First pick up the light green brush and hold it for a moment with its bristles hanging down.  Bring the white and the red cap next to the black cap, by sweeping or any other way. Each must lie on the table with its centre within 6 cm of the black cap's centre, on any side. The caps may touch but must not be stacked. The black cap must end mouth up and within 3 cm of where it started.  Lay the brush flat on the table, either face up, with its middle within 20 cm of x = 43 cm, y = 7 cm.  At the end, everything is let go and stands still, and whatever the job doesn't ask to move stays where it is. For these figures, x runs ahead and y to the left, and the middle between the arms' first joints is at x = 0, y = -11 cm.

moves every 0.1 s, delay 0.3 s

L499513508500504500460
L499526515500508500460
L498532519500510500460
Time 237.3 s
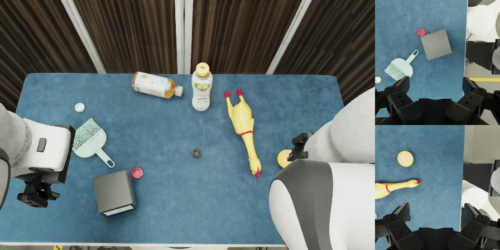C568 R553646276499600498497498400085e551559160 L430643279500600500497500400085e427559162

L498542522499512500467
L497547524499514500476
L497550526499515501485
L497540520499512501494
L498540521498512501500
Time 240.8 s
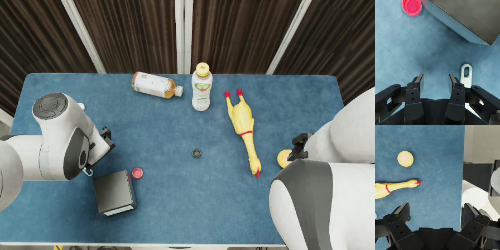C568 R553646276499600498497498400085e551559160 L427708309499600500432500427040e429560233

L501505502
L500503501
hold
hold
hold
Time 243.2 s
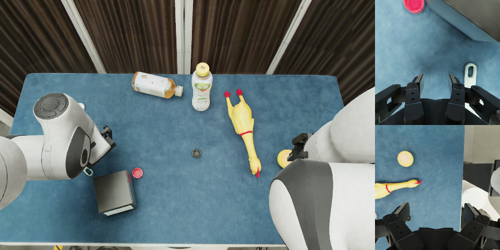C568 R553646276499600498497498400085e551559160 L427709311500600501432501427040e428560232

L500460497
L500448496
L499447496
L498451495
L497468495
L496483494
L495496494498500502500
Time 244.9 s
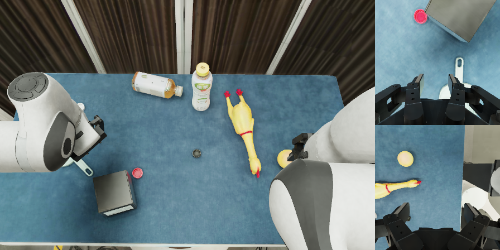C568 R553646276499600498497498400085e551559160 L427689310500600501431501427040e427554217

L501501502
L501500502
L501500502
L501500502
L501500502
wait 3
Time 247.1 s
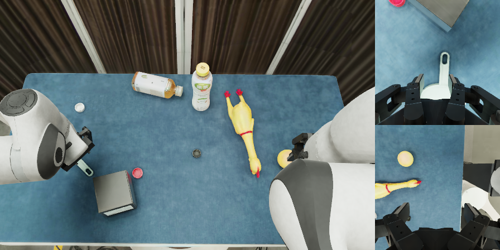C568 R553646276499600498497498400085e551559160 L414702305499600498435498424040e425557225

L494512497504501499500
L494512497504500499500
L494511497503500498500
L493511497503500498500
L494509497503501498500
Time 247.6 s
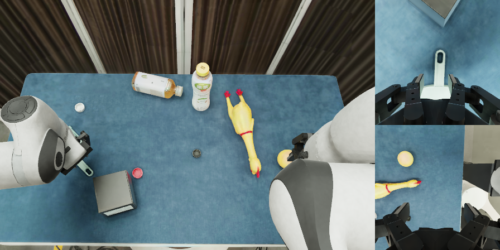C568 R553646276499600498497498400085e551559160 L413706304498600498435497424040e425558229

L495506498503501499500
L497504499503501499500
L497502500504501499500
L497501500504501499500
L498501500504501499500
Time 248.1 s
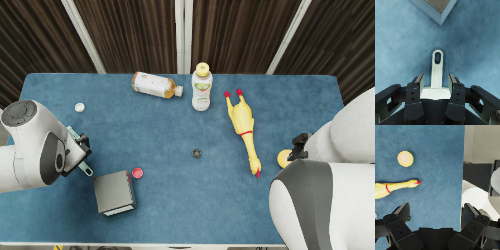C568 R553646276499600498497498400085e551559160 L411709303499600497436497423040e424559231

L498501498
L499501497
L500500498
hold
L502499500
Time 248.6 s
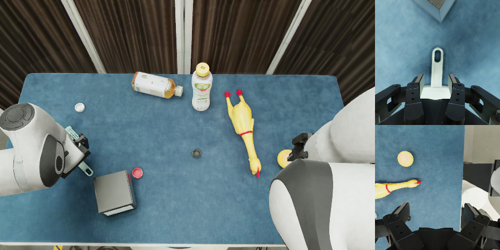C568 R553646276499600498497498400085e551559160 L410709303499600500435500424040e424559231

L502498500
hold
hold
hold
hold
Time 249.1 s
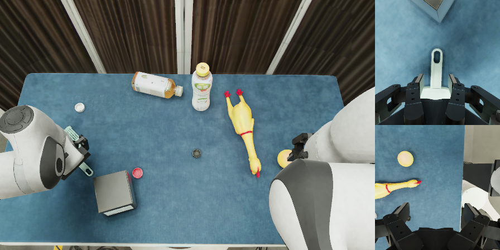C568 R553646276499600498497498400085e551559160 L411710303500600501435500424040e424559231

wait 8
L500504500499501500500
L500508500
L499510501
L499513501499502500500
L499513502
L500515503
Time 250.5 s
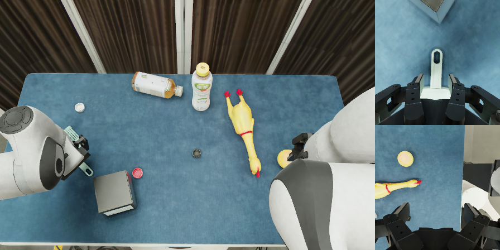C568 R553646276499600498497498400085e551559160 L411709303500600501435501424040e424559231

L500516504
L500514505
L499512505
L499510506
L499508506
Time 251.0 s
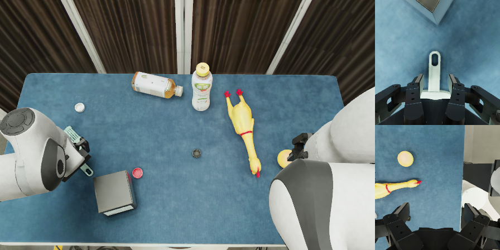C568 R553646276499600498497498400085e551559160 L411712302500600500435500424040e424560232

L499508507
L499507507
L499507506
L499506505
L500504504
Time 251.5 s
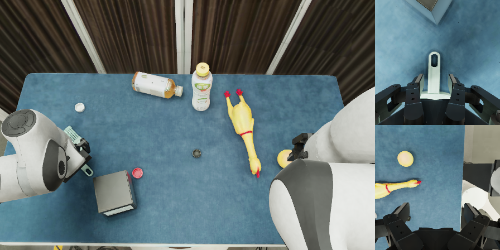C568 R553646276499600498497498400085e551559160 L411713302500600500434500425040e424561234

L500501503
hold
hold
L500498499
L500498498
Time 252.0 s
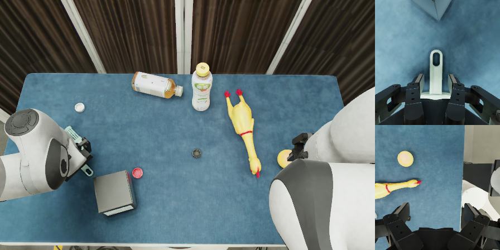C568 R553646276499600498497498400085e551559160 L411715303500600500434500425040e424562236

L500498498
L500498498
L500498498
L500498498
L500498498
L500498498
L501498498
L501498498
L501499498
L501499498
L501499498
L501499498
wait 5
L500501500500501500460
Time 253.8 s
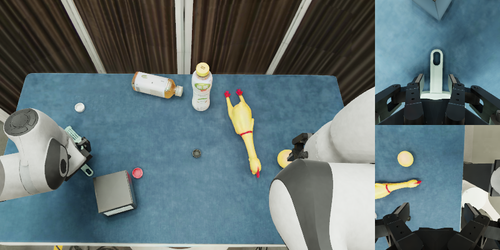C568 R553646276499600498497498400085e551559160 L411714303500600501434500425040e424562235

L500500500500501500460
L500500500500501500463
L500500500500500500472
L500501500500500500480
L500501500500500500480
L500501500500500500480
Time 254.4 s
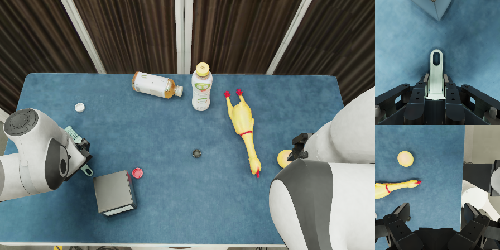C568 R553646276499600498497498400085e551559160 L411714303500600500434500425020e424561235

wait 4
L500487500498500498490
L500473500497500496490
L501463501492499490490
L500457503489499486490
L500456505486498482490
L499459507485498481490
L500463508484498480490
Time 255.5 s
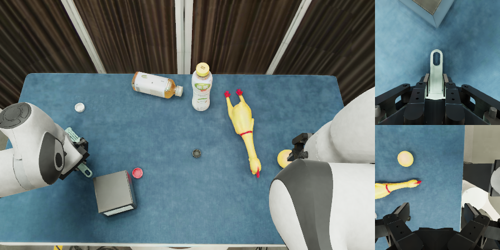C568 R553646276499600498497498400085e551559160 L412707301508599492434499425020e423559231

L501467508484498480490
L501471509484497480490
L500475510483497480490
R487507503500498501462 L499480511484497482490
R474514506500495502462 L497485512485498483490
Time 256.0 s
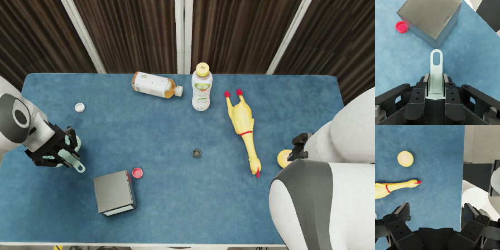C568 R553646276499600498497498400085e552559160 L413692300530592475436501423020e420558228

R467518507500494502465 L496490512487498486490
R460524509500493502475 L496492511488498487490
R458527510500493502485 L496493510488498487490
R456529511500493502495 L496492509488498487490
R467524509500495502500 L494495509491498490490
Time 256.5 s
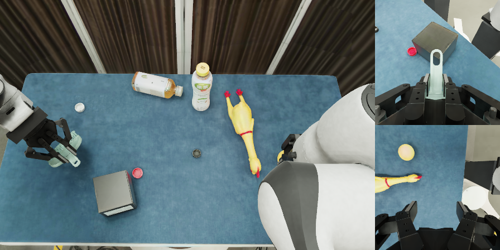C568 R546648277498600498503498400052e552558162 L415682300552576460438501421020e415562235

R466524509500495502500 L494496509491498490490
R464525510500495502500 L495495509490498489490
R459527511500494503500 L496493508489498488490
R466523508499495502500 L494497508491499491490
R465524508499495502500 L494498508491499491490
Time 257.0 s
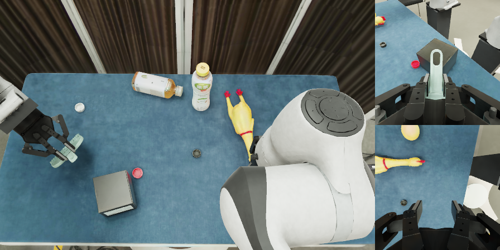C568 R533655280497600498512499401047e553556169 L416677300563562453440501420020e411567242

R463524510499495502500 L495498508491498489490
R457525512499494503500 L496496508489498488490
R464520511499495502500 L495499508491498491490
R463521512499495502500 L494500508491498490490
R461522514499494503500 L495500507490498489490
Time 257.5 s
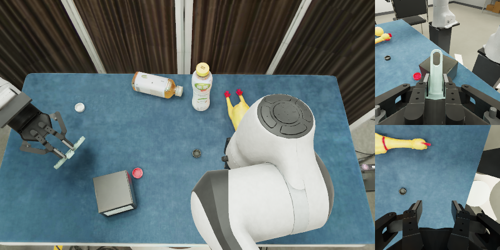C568 R520663282495600498521499402047e552553177 L417673301572547449441502419020e407573247

R456524515499493503500 L496498507489498488490
R463521513499495503500 L495501507490499491490
R461523513499494503500 L495502507490499491490
R460524513499494503500 L495502507489499490490
R455526514499492503500 L495501507488498489490
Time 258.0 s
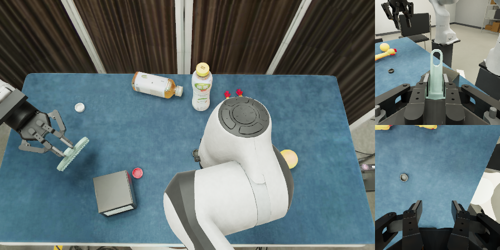C568 R507670284493600497528499404047e550552188 L418671301579531447443503418020e403579252

R463521512498494502500 L494503507489498492490
R461523513498493503500 L494504507489498492490
R459524514498493503500 L495504507489498492490
R455526515499492503500 L495503507489499492490
R462522512499494503500 L495504506490499494490
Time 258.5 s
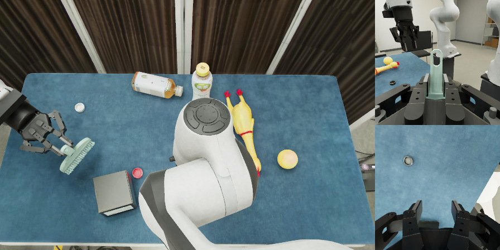C568 R495676287492600496536499407047e546552199 L418670301583516446445504417020e399586256

R461524512499493503500 L494505506492500497490
R460525513499493503500 L494505506494500500490
R456527515499492503500 L495504505495500501490
R464523513499493502500 L495503505495500502490
R463526514499492502500 L495503504495500502490
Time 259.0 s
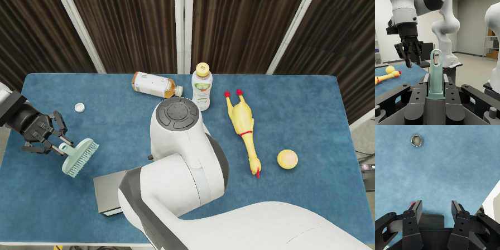C568 R482683289490599494543499410047e541554211 L418670302584505446446504416020e396591258

R463529514499492502500 L496504504496500501490
R459532515499491502500 L497504503497500501490
R466527513500493502500 L498503501
R468532513500492502500
R473534512500492502500
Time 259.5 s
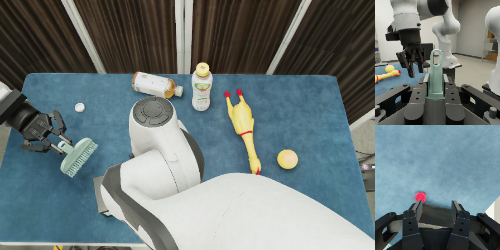C568 R470690292488599492550499414047e536558222 L417670303584504446446500416020e395592259

R476535511500492502500
R478533510499493502500
R481528509500495502500
R485524508500495501500
R489521507501496501500
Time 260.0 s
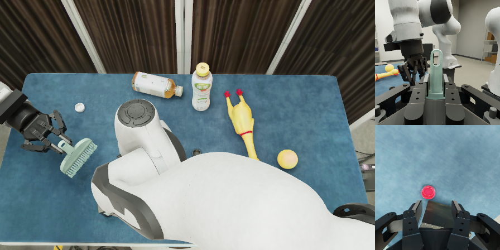C568 R462699293487599490556499417047e531563231 L417671303584504446446500416020e395594259

R492518506501496501500
R493517506501496501500
R494516506501496501500
R495516506501496500500
R495516505501497500500
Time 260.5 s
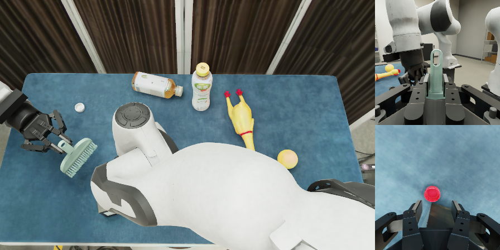C568 R458706294486598489560499420047e528568238 L417671303584504446446500416020e395594259

R495514505501497500500
R495511505
R496508506
R497506506
R497506506
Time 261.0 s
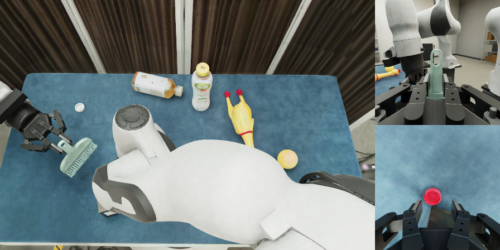C568 R458709294487598488561498421047e527570240 L417671303584504446446500416020e395593259

R498506505 L501501498
R498505503
R499503501
hold
hold
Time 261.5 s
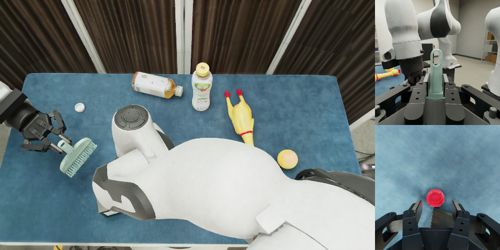C568 R457711295487599489562499422047e526571241 L417670303584504446446500416020e395593259

hold
R501498500
hold
hold
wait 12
R501500498
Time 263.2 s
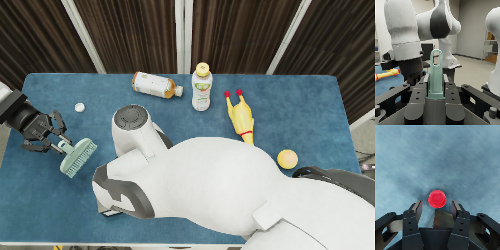C568 R457711296487599489563500422047e526571241 L417670303584504446446499416020e395593259

R501500498
R503504500 L500501500503500504490
R505508502 L501502500506499509490
R504511502 L501502500510499515490
R502513503 L502501499512498519490
R500512502 L503501498514498521490
R498511502 L505502496514498521490
R497509503 L505505495514498521490
R496508503 L506508494513498522490
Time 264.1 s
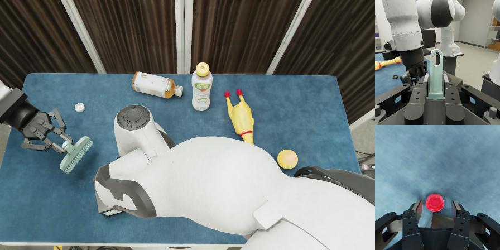C568 R459712296488599489562499422047e526572242 L416674305583524450448499414020e399585255

R496508503 L506512494513498522490
R496507503 L506514494513498522490
R497505502 L505516494512498522490
R497503502 L505517495512497522490
R497500503 L505518495511496523490
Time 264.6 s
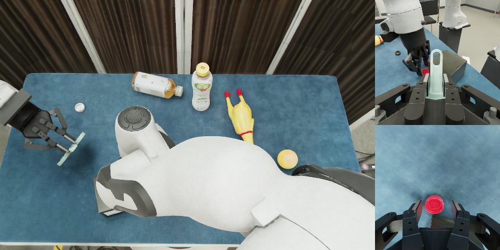C568 R459714296487599489563499422047e526572242 L417678305572555459450501413020e408571245

R497499503 L504519496511496523490
R498498502 L504520496511496523490
L504521497511495523490
L504522497511495523490
L504523498511495523490
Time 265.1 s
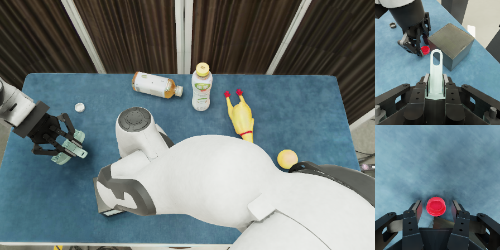C568 R458715297487599489563500422047e525573243 L418686305554579471451502413020e416563235

L504525498511495523490
L504526499511495523490
L504527500510495523490
L503527500510495523490
L503526501510495520490
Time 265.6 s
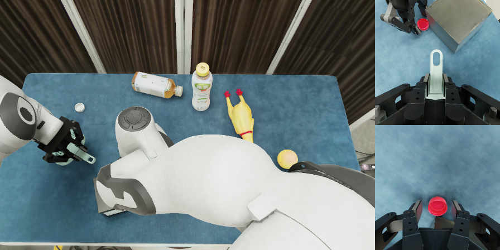C568 R458715297487599489563500422047e525573243 L418697305528595487453501412020e422558229

L503524502509495517490
L502519503506496512490
L500518504503496507490
L498517506502496504490
L497517507501496502490
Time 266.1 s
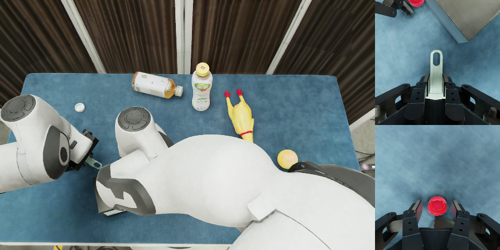C568 R458715297487599489563500422047e525573243 L419706304503600499454501411020e425558228

L497517507500496501490
L498517506500496501490
L498514507500496501490
L499514507500496501490
L499514507500496501490
